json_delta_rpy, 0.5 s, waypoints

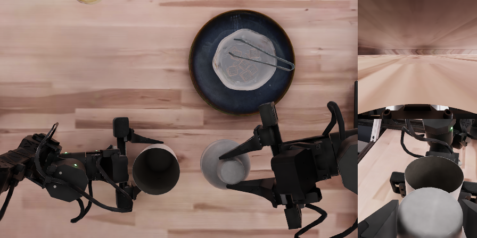R -94 -97 226, -23 89 -39, 97 25 0, 41. L -106 20 35, 4 -97 -25, 100 4 0, 70. Camera -3 -6 722, -2 -2 -100, 0 -100 2

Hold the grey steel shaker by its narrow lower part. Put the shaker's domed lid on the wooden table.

{"right": {"position": {"x": -3.7, "y": 9.3, "z": -32.6}, "rotation": {"roll": 0.5, "pitch": 0.6, "yaw": -1.7}, "grip": 0.32}, "left": {"position": {"x": 0.2, "y": 0.1, "z": -0.4}, "rotation": {"roll": 0.1, "pitch": 0.0, "yaw": 0.0}, "grip": 0.80}}
